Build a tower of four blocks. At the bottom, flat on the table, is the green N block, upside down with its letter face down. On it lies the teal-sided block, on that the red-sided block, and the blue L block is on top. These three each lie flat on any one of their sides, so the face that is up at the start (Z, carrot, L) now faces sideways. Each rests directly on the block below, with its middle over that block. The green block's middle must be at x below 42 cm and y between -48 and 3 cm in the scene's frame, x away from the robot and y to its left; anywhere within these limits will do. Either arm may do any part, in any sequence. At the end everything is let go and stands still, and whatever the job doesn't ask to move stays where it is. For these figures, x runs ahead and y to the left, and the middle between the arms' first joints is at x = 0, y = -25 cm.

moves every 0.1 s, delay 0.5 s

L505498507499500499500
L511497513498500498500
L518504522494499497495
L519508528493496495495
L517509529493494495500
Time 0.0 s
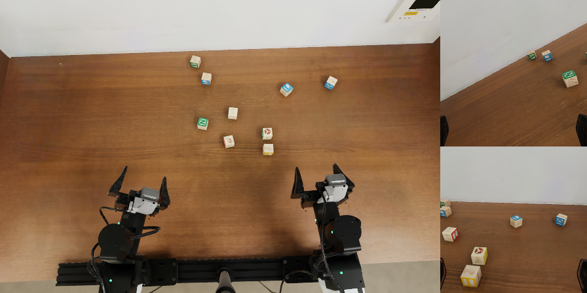C570 R560691303493511599600500507100 L450690300516511598589541481100

L514511529493493494491
L515507530495493493491
L517507532496494492500
L519511532496495491491
L519513532495495491491
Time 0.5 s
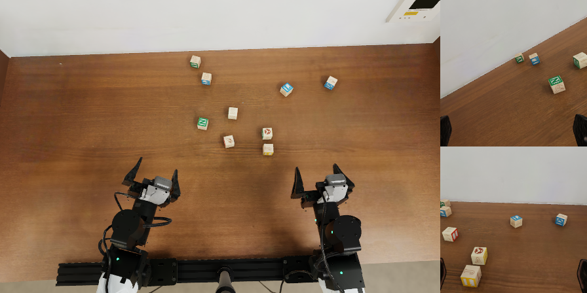C570 R560691303493511599600500507100 L458693307521516596588539474096

L521513532495495490500
L522513533495496489492
L522514534494496488492
L522513532494496488500
L517504524497497489500
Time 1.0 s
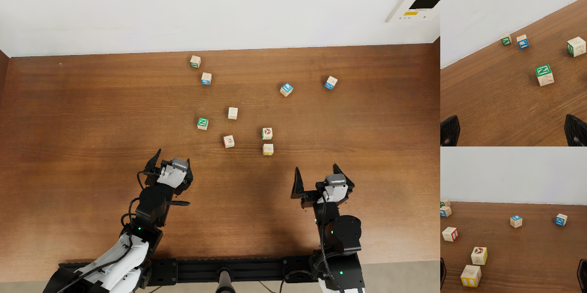C570 R560691303493511599600500507100 L466705317518529594590533473081

L516503521496497490494
L515504521494497490494
L516503522494497490500
L515500520496498490500
L514499517497499491500
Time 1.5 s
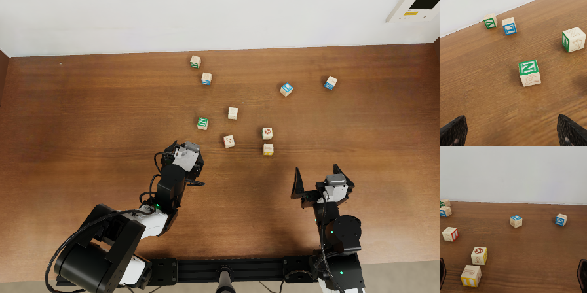C570 R560691303493511599600500507100 L474715328517539591594522473071

L512498513498500492500
L511497512498500493500
L510496513498499493500
L510496515497499493500
L510496515497499493500
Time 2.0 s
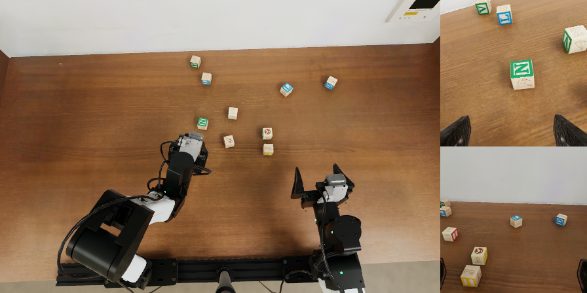C570 R560691303493511599600500507100 L477720333516547587596513475066

L510496515497499492500
L509495513499499493500
L507494510500499494500
L505494509501499496500
L504494509501500497500
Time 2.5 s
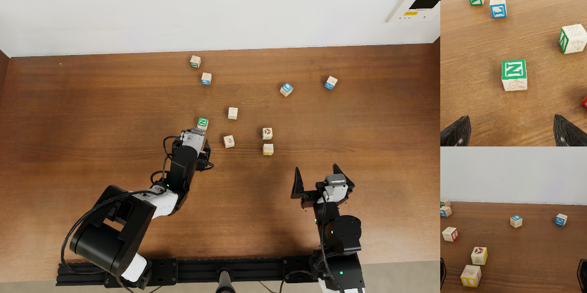C570 R560691303493511599600500507100 L480722335518551584597507475066

L504494509502500497500
L504494509502500497500
L503495507
L501495505
L500496503
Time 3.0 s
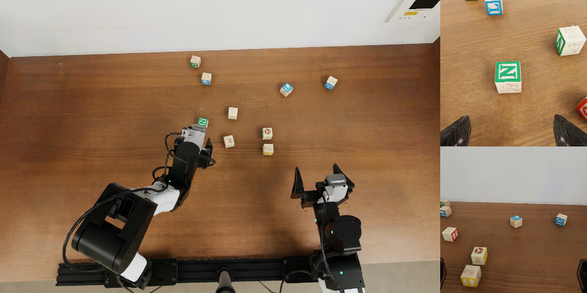C570 R560691303493511599600500507100 L481722336519553582597503476066

L500498502
L500498501
hold
hold
hold
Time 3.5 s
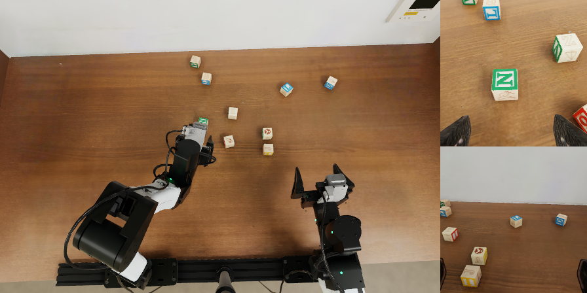C570 R560691303493511599600500507100 L482721338520552583597501475066

L500506510
L500513520500499500500
L500519525499498501500
L501521522
L502517519499499501500
L501511512
L501509509
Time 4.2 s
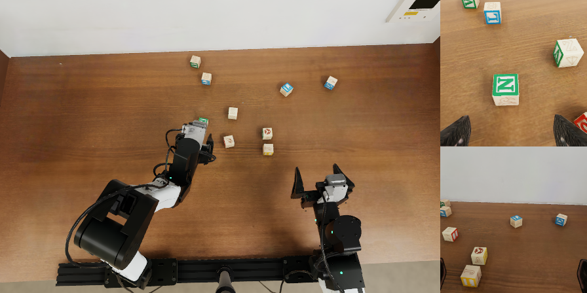C570 R560691303493511599600500507100 L483721341520551584597500476066

L501508509
L501509509
L501509507
L501508505
L502507505
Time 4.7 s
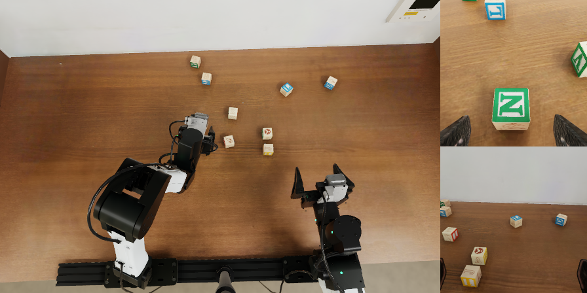C570 R560691303493511599600500507100 L483728349518552583598500479066

L501508505
L501507505
L500506503
L500504500
L500502500
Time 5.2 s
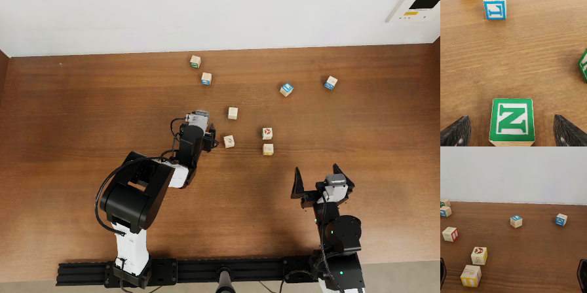C570 R560691303493511599600500507100 L484731352518552584598500479066

L500502499
L500502499
L500502499
L500502499
L500502499
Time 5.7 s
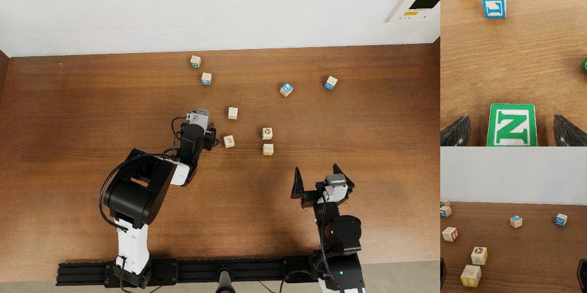C570 R560691303493511599600500507100 L484733354518552583598500479066

L500502499
hold
hold
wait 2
L500500500500500500460
L500500500500500500460
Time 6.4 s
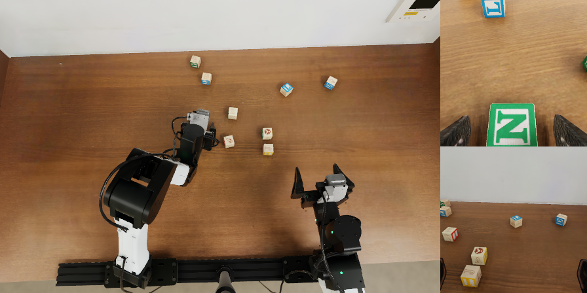C570 R560691303493511599600500507100 L484733354518552583598501478066

L500500500500500500460
L500500500500499500470
L500500500500499500470
L500500500500500500470
L500494498498499500490
L500489496497499500490
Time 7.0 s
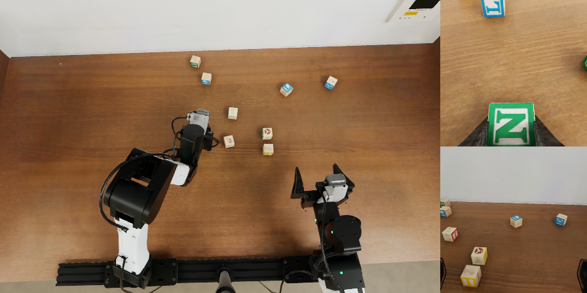C570 R560691303493511599600500507100 L484733354518552583598501478030

L500482488489498500490
L499476481483497500490
L499472476482496499490
L502470476483496497490
L506469477484496496490
L508467479485496496490
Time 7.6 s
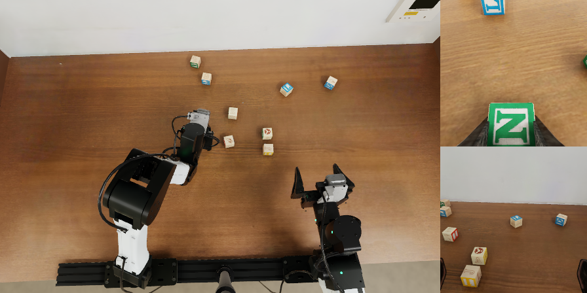C570 R560691303493511599600500507100 L484733353517556581598501478030

L510469480486495496490
L509473479485495496490
L509477480485495496490
L508479480484495496490
L509482481484495496490
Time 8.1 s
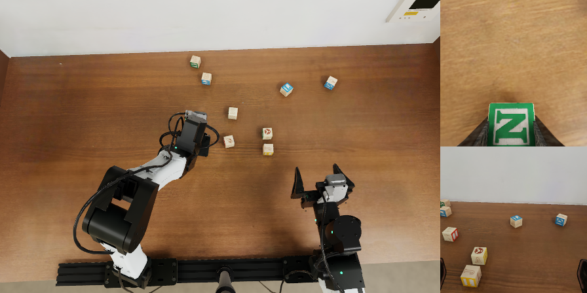C570 R560691303493511599600500507100 L479731340508583555599502483030

L509487481483495496490
L508495481481495497490
L506501479478495498490
L505504480477495499490
L505503482478495499490
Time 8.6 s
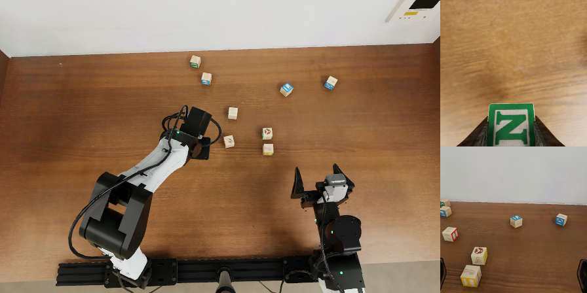C570 R560691303493511599600500507100 L479726328504596528599500488030

L504503485479495499490
L503504486478494499490
L502505488478494499490
L503506488477494500490
L503508489477495500490
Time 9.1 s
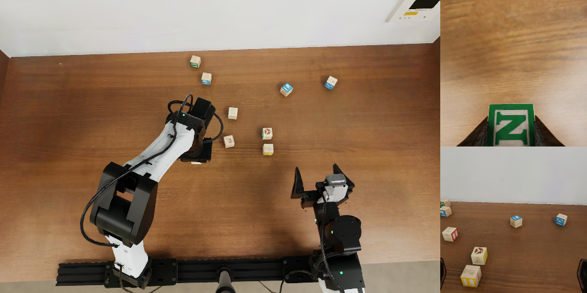C570 R560691303493511599600500507100 L480725319501600497600498493030

L503508490479495500490
L503506493486496499490
L502505495493497498490
L502503496497498498490
L501504495497499499490
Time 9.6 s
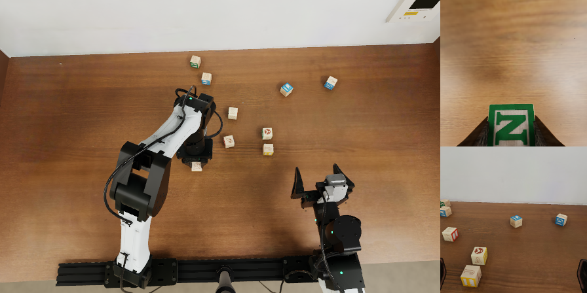C570 R560691303493511599600500507100 L480728313499593464600500499030

L500506494497499500490
L499508494
L499509494
L498507493497499500490
L498506491496499500490
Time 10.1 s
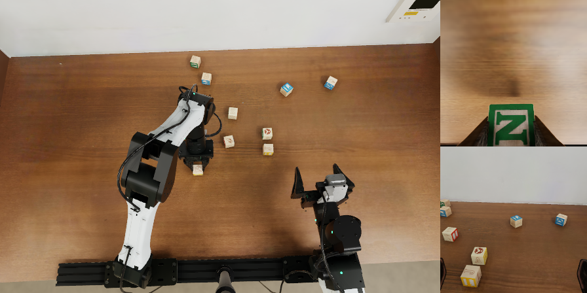C570 R560691303493511599600500507100 L480731311500587451600501502030

L498504490496499500490
L497504490496500501490
L497504490496500501490
L497504491496500501490
L497503493497500501490
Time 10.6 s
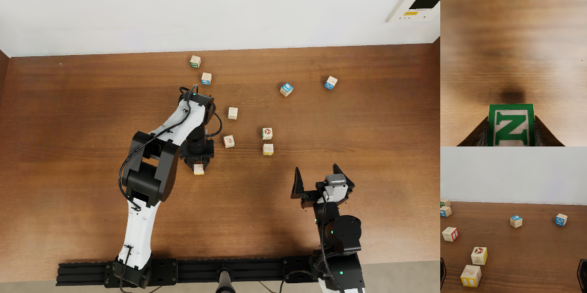C570 R560691303493511599600500507100 L481732312501588452600500502030

L498502495
L499500497
hold
hold
L500499499499500500537
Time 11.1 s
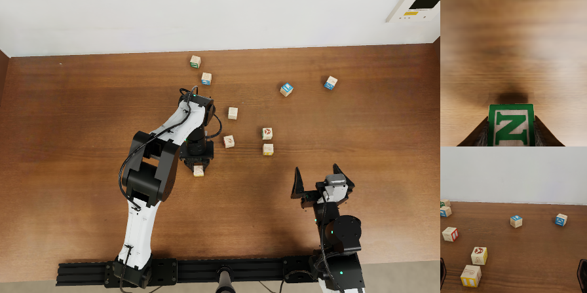C570 R560691303493511599600500507100 L481733311501587451600500502030

L500499500499500500536
L500489500501500500528
L500479501
L501476503511500500500
L502474507521500500500
L502471509528499500500
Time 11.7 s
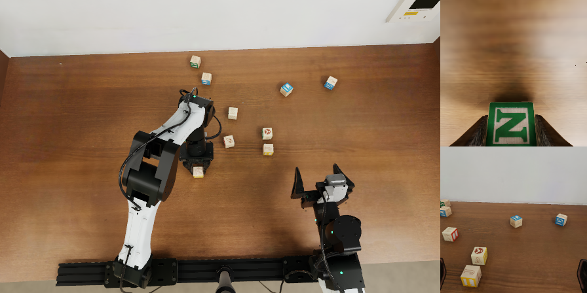C570 R560691303493511599600500507100 L480734310501586450600500502051

L501468508529499502500
L501472506528500503500
L500476504527499504500
L499478505528499505500
L498478505528498505500
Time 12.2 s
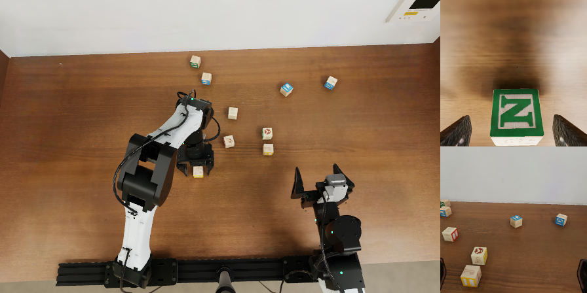C570 R560691303493511599600500507100 L480731309502590456600499503065

L498478506529498504500
L497479506529498504500
L497481505529498504500
L497484505529497504500
L496488505529497504500
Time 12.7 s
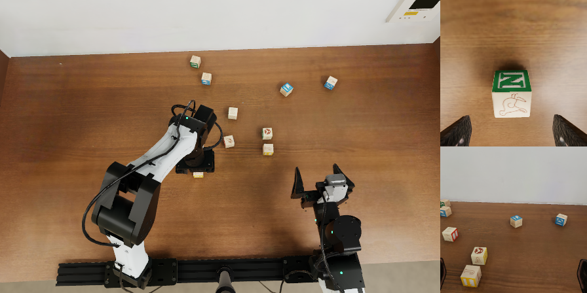C570 R560691303493511599600500507100 L481725309502599488600498502065

L496491505529496504500
L495492505529496504500
L495492505529496504500
L494491506529496504500
L493491506529496503500
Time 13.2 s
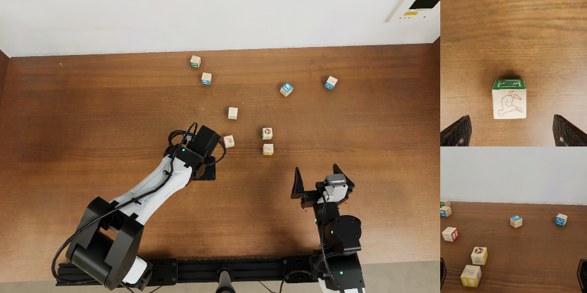C570 R560691303493511599600500507100 L481723310501597523600499500065

L493491505529496503500
L493492504528496504500
L493493504528496505500
L492496503527496506500
L489506499517496508500
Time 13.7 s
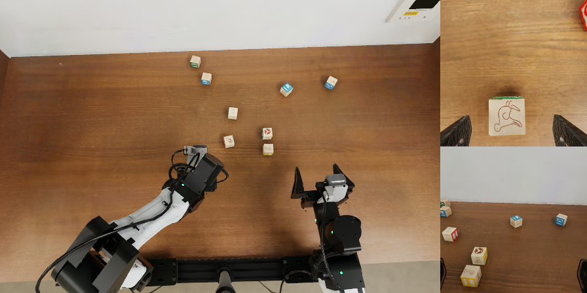C570 R560691303493511599600500507100 L482727310501583555600499500065

L488509498509496508500
L493505501506496505500
L497501502505497503500
L499501501505498502500
L500501501505499501500
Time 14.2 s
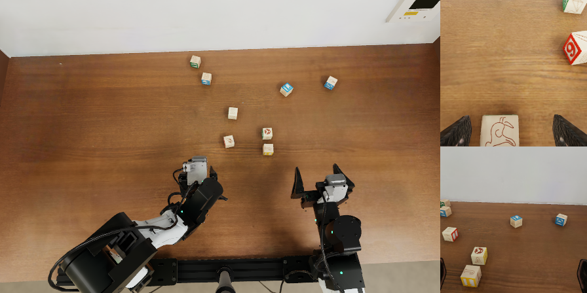C570 R560691303493511599600500507100 L482727312502558581600496500065

L500502500504499501500
L500501500503499502500
L500497501504499501500
L501494502504499500500
L501493501504499500500
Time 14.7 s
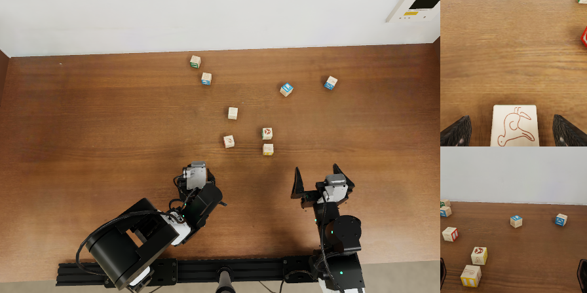C570 R560691303493511599600500507100 L480732312498554584600501502065

L501493501503499501500
L501493501503499501500
L501493502504499500500
L501493502503499500500
L500495501
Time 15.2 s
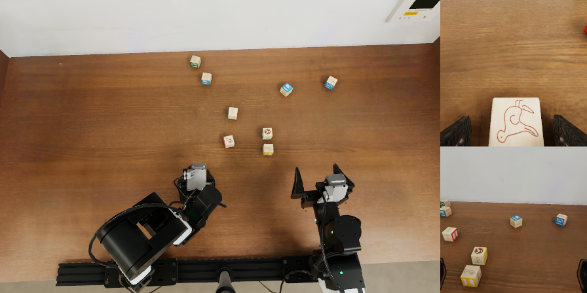C570 R560691303493511599600500507100 L480735312498554584600501502065

L500497501
L501497501
L501498501
L501498501
L502498501
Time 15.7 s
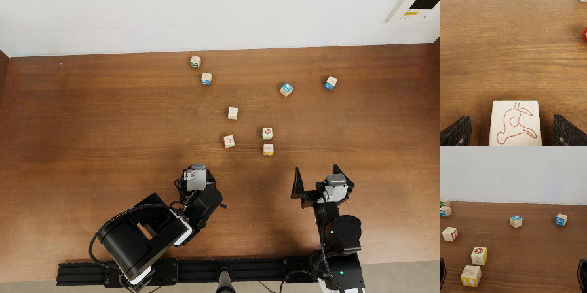C570 R560691303493511599600500507100 L480734312497552585600502503065

L502498501
L502498501
L502497501
L501498501
L501498501
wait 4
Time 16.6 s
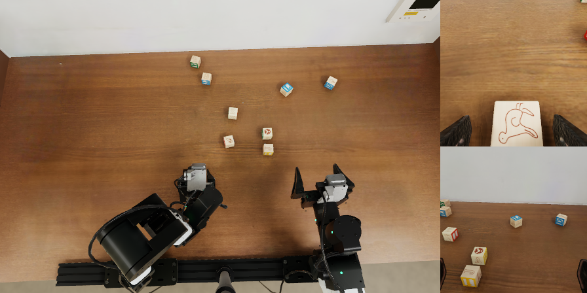C570 R560691303493511599600500507100 L479733312496552586600502503065

L501500500500500500460
L501500500500500500460
L501500500500500500460
L501500500500500500470
L501500501500500500470
L501500501500500500470
L501495500498499498490
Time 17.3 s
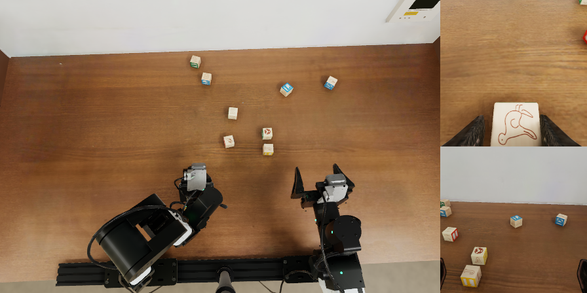C570 R560691303493511599600500507100 L480733312496551586600502503037

L501491500495498497490
L501489500489495493490
L505488503486492488490
L508487505484490483490
L508489506483489481490
L508491505482488481490
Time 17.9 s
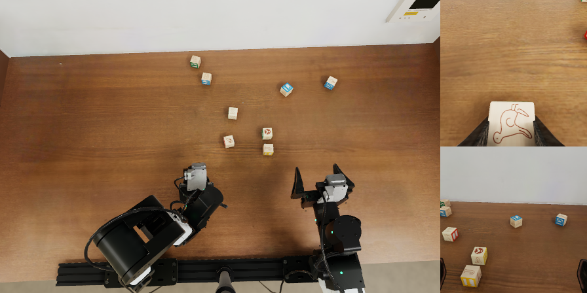C570 R560691303493511599600500507100 L479733311495554584600504503030

L509492504481488481490
L509493504481488481490
L509493503481489481490
L510494502480489482490
L510496501479489483490
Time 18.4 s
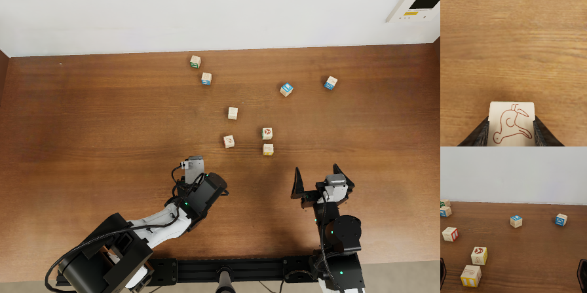C570 R560691303493511599600500507100 L478730309491574567599502512030

L510499501479489484490
L508504499477489485490
L507506497476489485490
L507506497476489485490
L508507498476489485490
